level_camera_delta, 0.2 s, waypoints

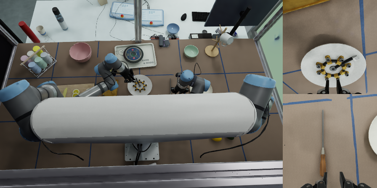R 304 1296 529, 0 100 0, 100 0 -5, 30. L -54 1313 652, 50 86 -14, 27 -1 96, 18. Camera 1438, 1 93 37, 100 -1 0

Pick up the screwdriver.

R499499500500499499501 L500498501500501500501
